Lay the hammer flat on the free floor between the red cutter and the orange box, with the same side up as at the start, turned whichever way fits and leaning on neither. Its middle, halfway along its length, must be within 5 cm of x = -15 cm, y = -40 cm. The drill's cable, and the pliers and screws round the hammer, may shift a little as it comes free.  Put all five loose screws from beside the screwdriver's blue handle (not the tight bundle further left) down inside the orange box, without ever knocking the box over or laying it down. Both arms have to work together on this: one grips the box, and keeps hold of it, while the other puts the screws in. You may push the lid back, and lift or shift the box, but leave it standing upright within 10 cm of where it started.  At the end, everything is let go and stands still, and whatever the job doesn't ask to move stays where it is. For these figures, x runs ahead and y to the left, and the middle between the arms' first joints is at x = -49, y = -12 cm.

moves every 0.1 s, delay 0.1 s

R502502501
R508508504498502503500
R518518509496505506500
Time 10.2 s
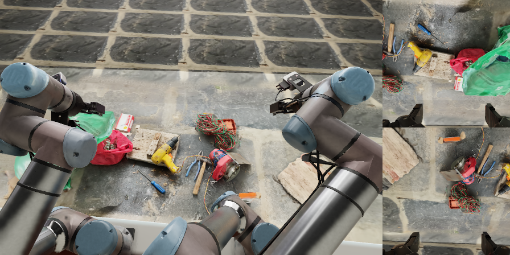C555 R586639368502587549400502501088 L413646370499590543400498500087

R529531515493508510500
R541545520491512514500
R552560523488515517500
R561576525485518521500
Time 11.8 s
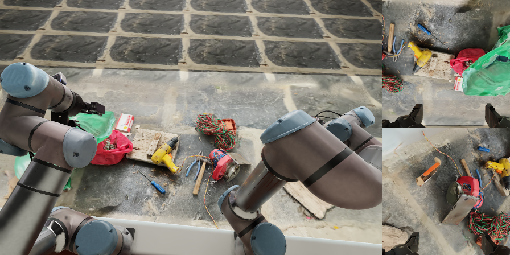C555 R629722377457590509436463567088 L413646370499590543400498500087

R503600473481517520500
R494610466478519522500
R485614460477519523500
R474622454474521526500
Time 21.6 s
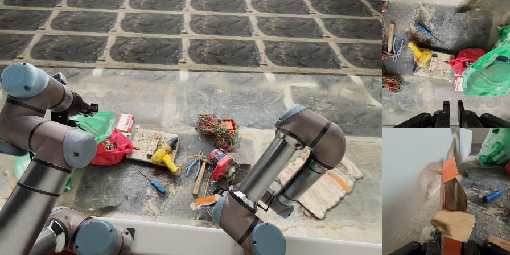C555 R531797334414547478477502597027 L413646370499590543400498500014

hold
hold
hold
hold
R502500501
R502500501
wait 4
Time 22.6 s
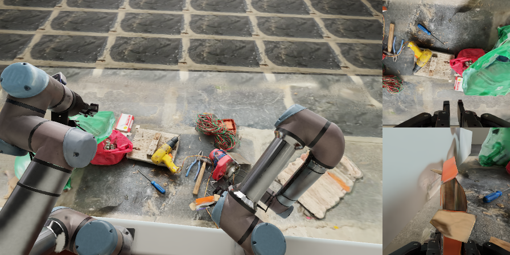C555 R531797334414547478477502597027 L413646370499590543400498500014

R496502501500499498490
R485506502501496494490
R469511503502493489490
R452512503504491485490
R440511502506489484490
R437507500507489485490
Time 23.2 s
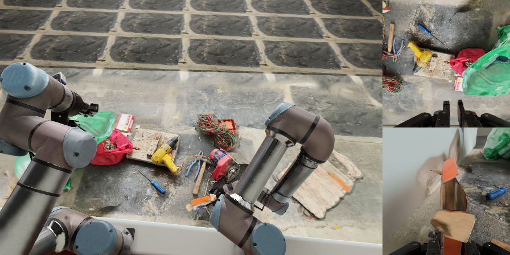C555 R524800335421555474471503596027 L413646370499590543400498500014

R445503498507491489490
R460501497505494493490
R475499497503496496490
R486499498502498498490
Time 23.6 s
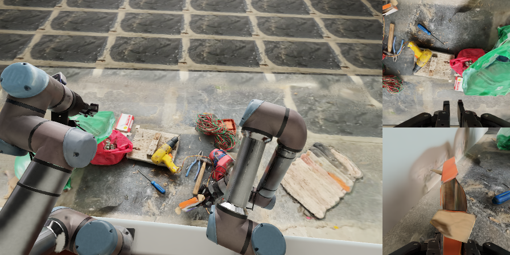C555 R512801334428563472465501593027 L413646370499590543400498500014

R493499498
R496499499
R497500499
R498500499
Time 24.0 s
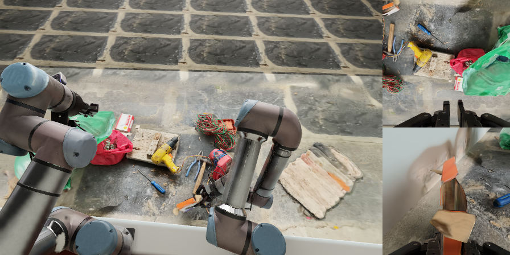C555 R510801334429564472464500593027 L413646370499590543400498500014

hold
hold
hold
hold
